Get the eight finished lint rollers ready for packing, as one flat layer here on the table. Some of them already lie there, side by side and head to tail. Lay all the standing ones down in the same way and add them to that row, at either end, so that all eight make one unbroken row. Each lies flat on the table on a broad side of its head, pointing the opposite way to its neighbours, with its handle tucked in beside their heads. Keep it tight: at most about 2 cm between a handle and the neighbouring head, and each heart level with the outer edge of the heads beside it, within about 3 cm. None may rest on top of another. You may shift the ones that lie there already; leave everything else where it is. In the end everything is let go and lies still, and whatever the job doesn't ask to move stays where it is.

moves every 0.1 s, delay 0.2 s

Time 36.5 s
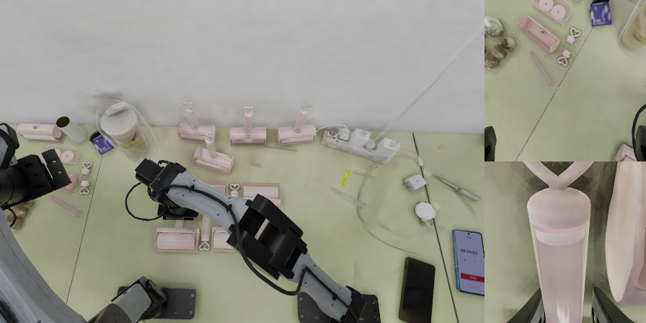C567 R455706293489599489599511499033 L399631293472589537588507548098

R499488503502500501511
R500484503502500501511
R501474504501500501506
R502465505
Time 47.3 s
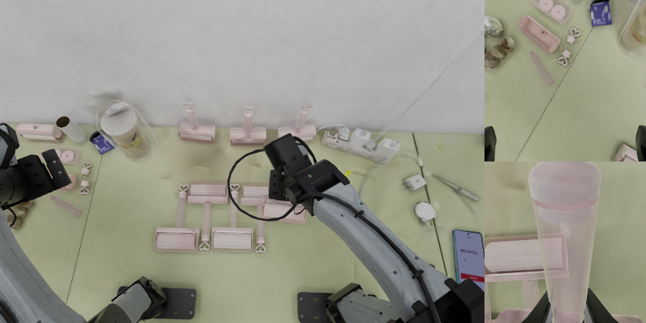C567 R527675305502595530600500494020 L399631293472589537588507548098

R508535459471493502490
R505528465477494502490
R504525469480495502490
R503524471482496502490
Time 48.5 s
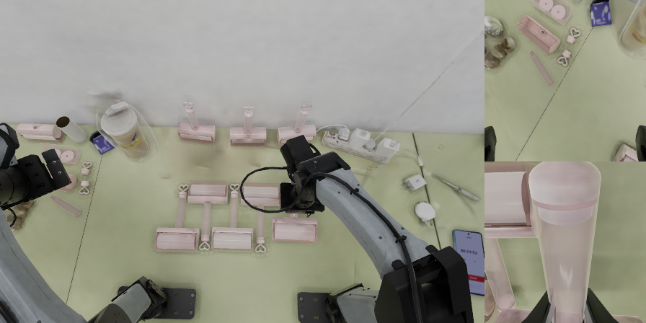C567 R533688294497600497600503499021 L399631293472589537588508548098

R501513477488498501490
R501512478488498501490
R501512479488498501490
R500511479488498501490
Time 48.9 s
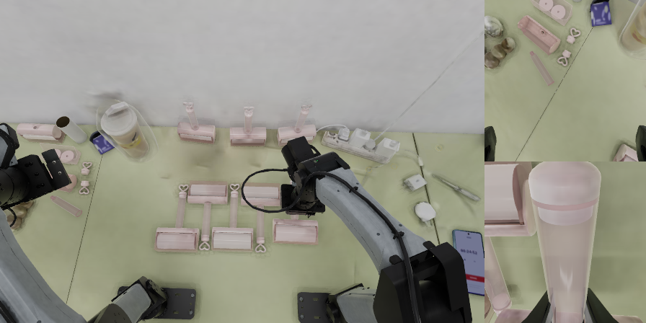C567 R533689294497600496600503499021 L399631293472589537588508548098

R501510481490499501490
R501506486493499500490
R500502493496500500490
hold
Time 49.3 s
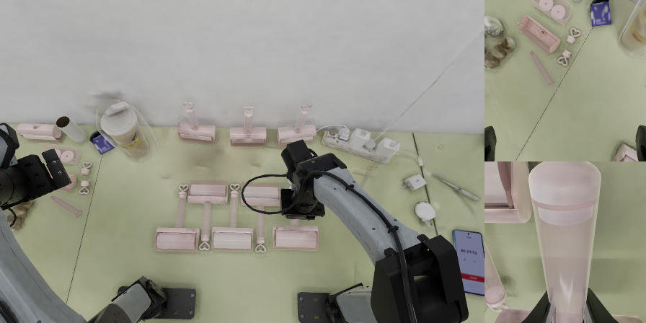C567 R533692290496599488600504500020 L399631293472589537588508548098

hold
R500499502
R500499502
R500499502
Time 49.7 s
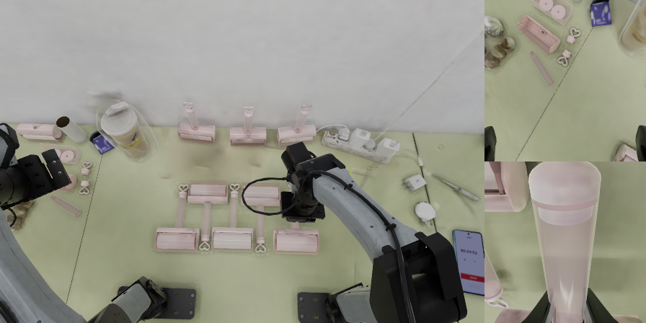C567 R533692288496599485600504500020 L399631293472589537588508548098

R500499502
R500499502
R500499502
R500499502
R500499502
R499504503501500501490
R499509503500499501490
R498516504
R498522503498499502490
R496524501
R495525499
R494521498
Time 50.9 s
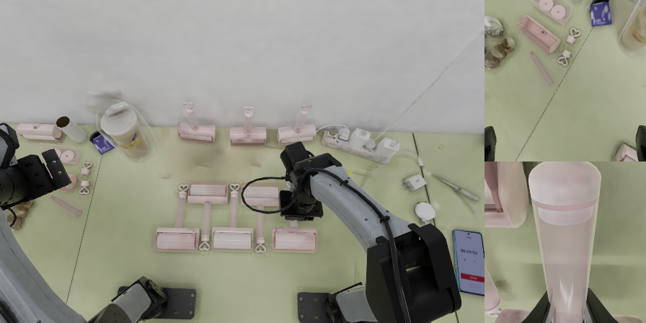C567 R533696289496599484600504500020 L399631293472589537588508548098

R493518499
R494514499
R493512498
R495510496
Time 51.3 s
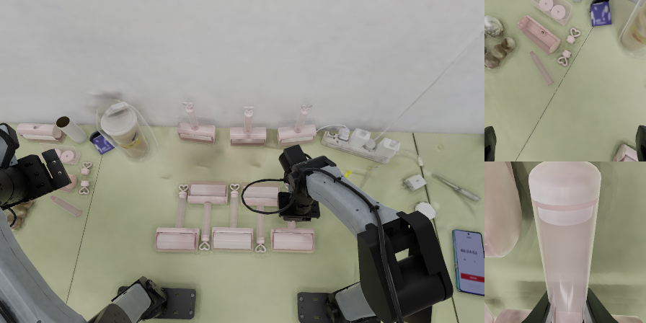C567 R532701290495598483600505499020 L399631293472589537588508548098

R496508495
R498507494499500500514
R498506494499500500514
R498506494498500500513
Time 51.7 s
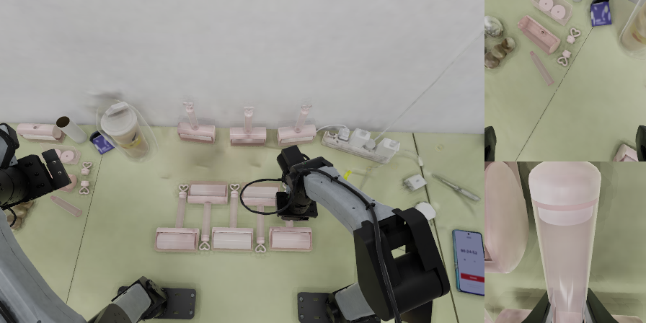C567 R531702291494599485600506500021 L399631293472589537588508548098

R499506494
R499505495
R499503497
R500497500500500500510
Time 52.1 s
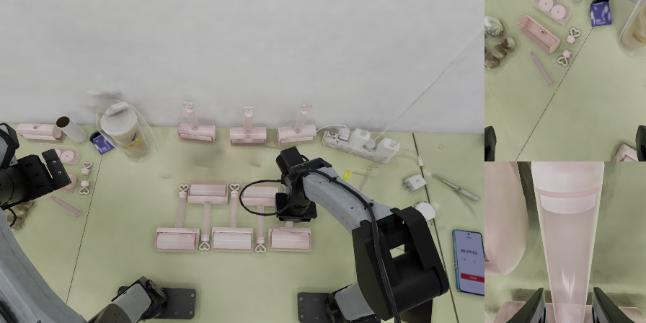C567 R531703290494598483600506500033 L399631293472589537588508548098

R500491503501500500510
R502482504501500500506
R502472506
R502458512508500501500
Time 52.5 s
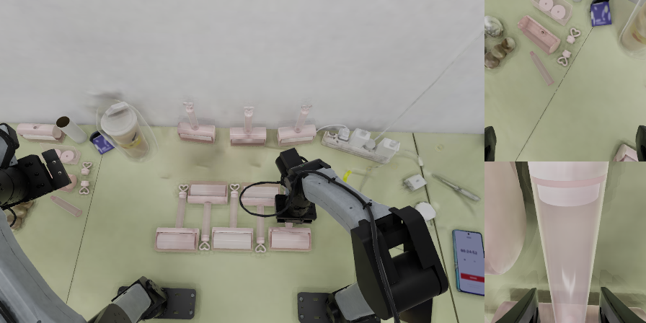C567 R531703289495598482600505500043 L399631293472589537588508548098

R502448515515499501500
R504453522522500500500
R506464529526500499500
R507479538527501497506
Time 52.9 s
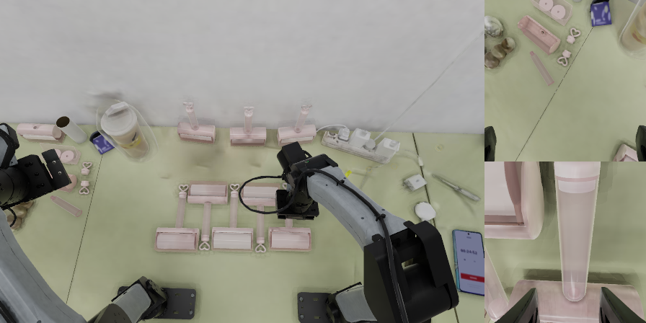C567 R530694291493599489600507500043 L399631293472589537588508548098

R506487544529501497506
R506491548531502497509
R506490550533502498506
R505487553535502498508
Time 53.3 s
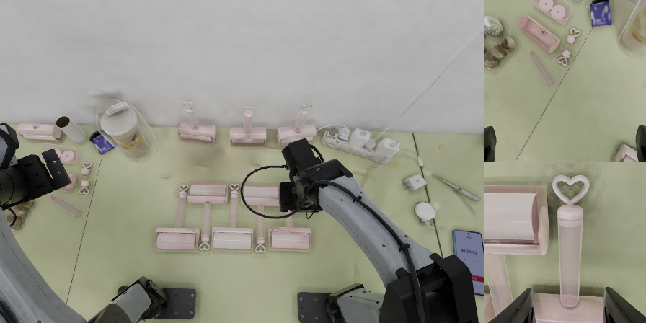C567 R532689299495599511600505501050 L399631293472589537588508548098

R505484556536502498506
R505483557537502498500
R505482558538503498500
R505480558539503498500
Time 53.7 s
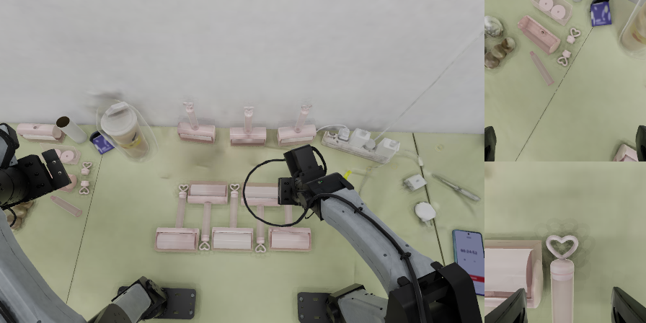C567 R534691309497594535600503501059 L399631293472589537588508548098

R505476559540504498500
R506473558540504498500
R506473555539504498500
R507472551538505498500
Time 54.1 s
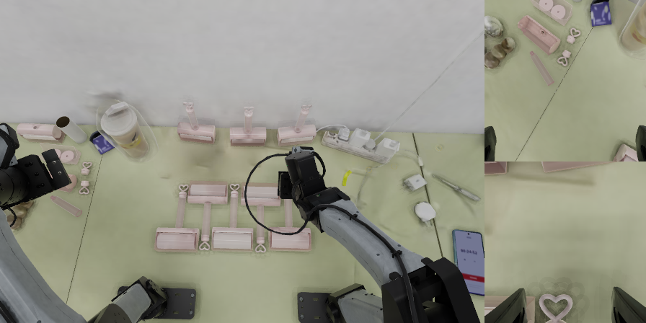C567 R535692320500581559600500500059 L399631293472589537588508548098

R507468548538505498500
R508463545538505499500
R508460541537505499500
R508460533531505500500
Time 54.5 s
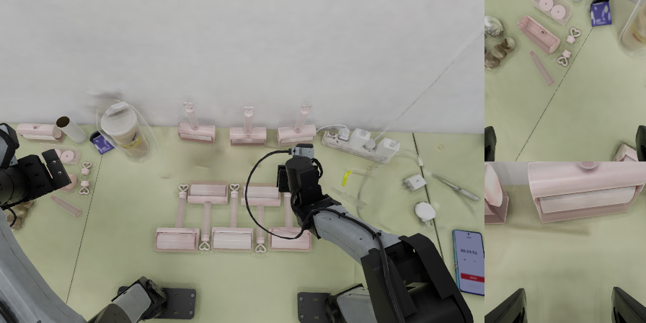C567 R536693330503563578600497499059 L399631293472589537588508548098

R508459530531506500500
R509458528532506500500
R511462525532506500500
R512462522531506500500
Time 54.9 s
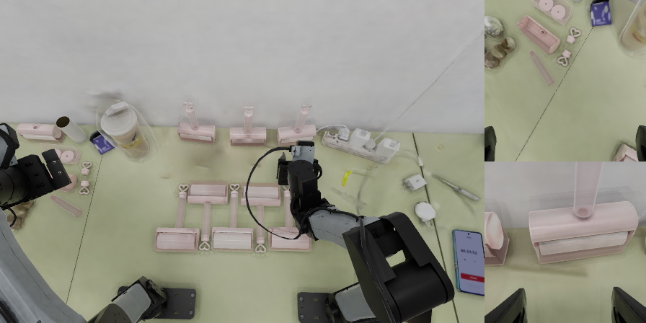C567 R537689337505544590600496496059 L399631293472589537588508548098

R511460518526506501500
R508460514521505501500
R507464510516504502500
R507472507512504501500
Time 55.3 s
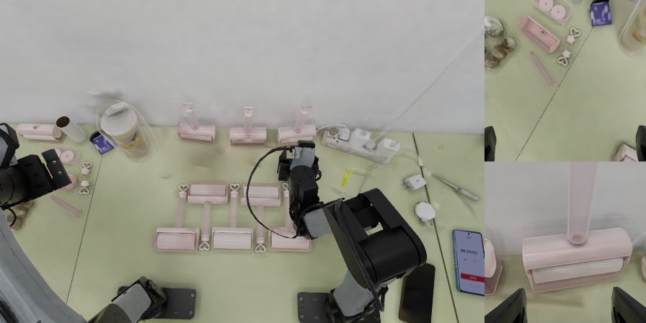C567 R538686341507526596600496493059 L399631293472589537588508548098

R507477506510504501500
R507480505508504500500
R506483504507503501500
R504487503505502501500
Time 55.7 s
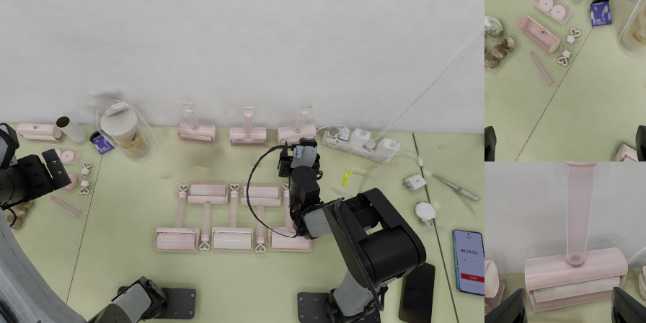C567 R538683342508521597600497492059 L399631293472589537588508548098

R502490502504501501500
R500494502
R500496501
R499498501
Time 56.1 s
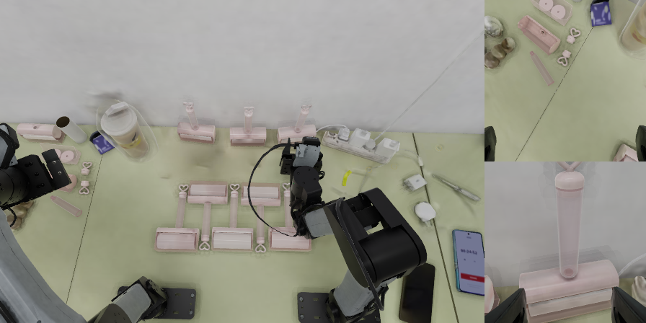C567 R540680343511517598599497489059 L399631293472589537588508548098

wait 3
R500500507
R501502514
R502503523
R502510528
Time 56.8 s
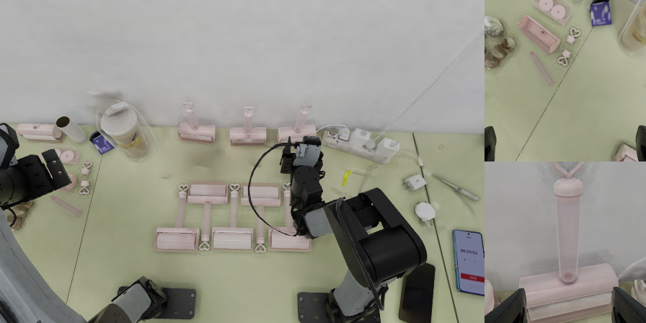C567 R540678344511515598599498489060 L399631293472589537588508548098

R501518527496499498500
R500521526495498498500
R498521522494498498500
R498519519495498498500
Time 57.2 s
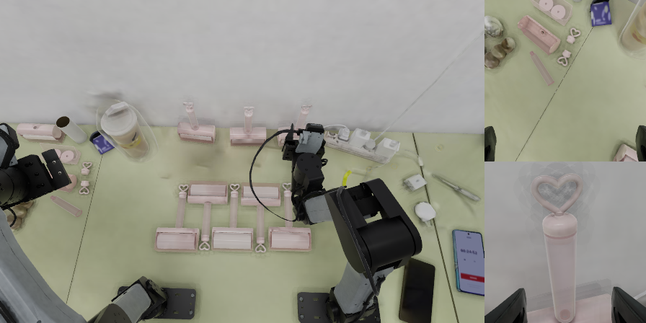C567 R542676353513511598599500487060 L399631293472589537588508548098

R498518514495498499500
R498519510495498499500
R498519506494498499500
R498518504494498499500
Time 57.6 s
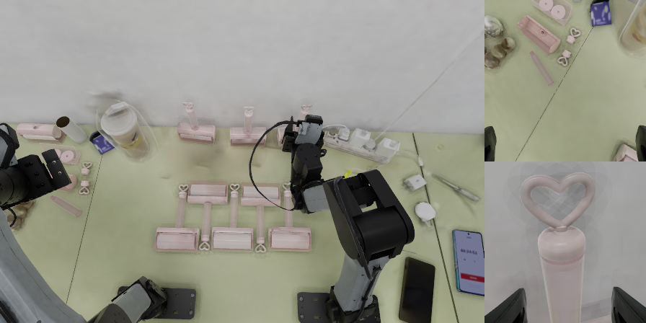C567 R543677359513511599599499487060 L399631293472589537588508548098

R497517503495498499488
R498517502495498499488
R498516501495498499493
R498516501495498499500
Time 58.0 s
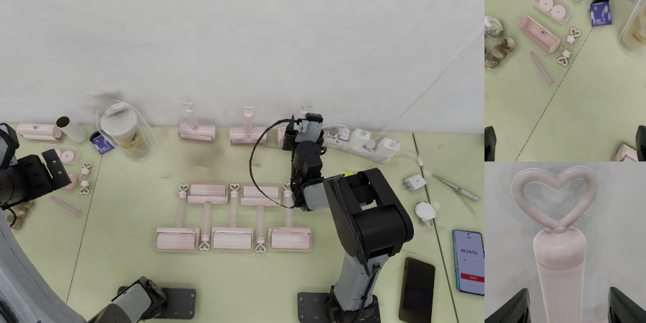C567 R543678360513512598599499487052 L399631293472589537588508548098

R498515501496499499500
R498514501496499499500
R499509500497499499460
R499503500499499499460
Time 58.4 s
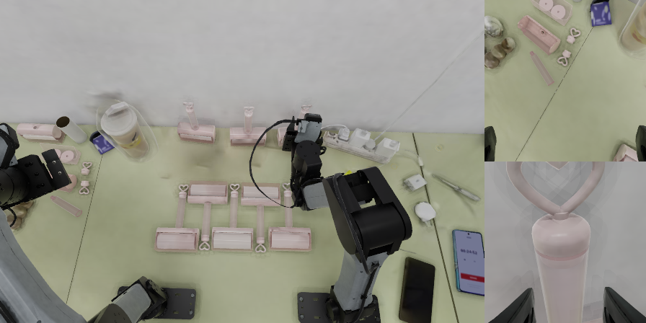C567 R543680360512514598599499488048 L399631293472589537588508548098

R499499500500500500471
R500499500500500500481
R500499500500500500481
R500499500500500500481
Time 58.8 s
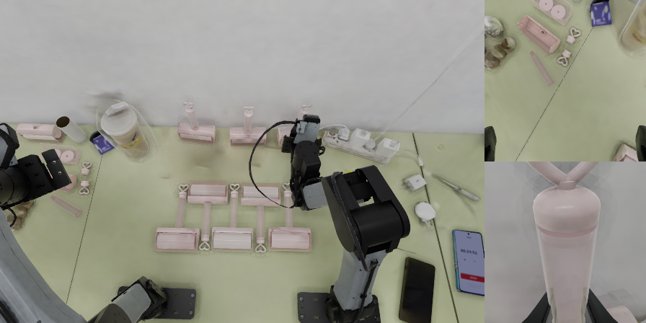C567 R542682360511516598599498489020 L399631293472589537588508548098

R500493498
R500487495
R500476490
R500465485
R500467487
R501476491503501501490
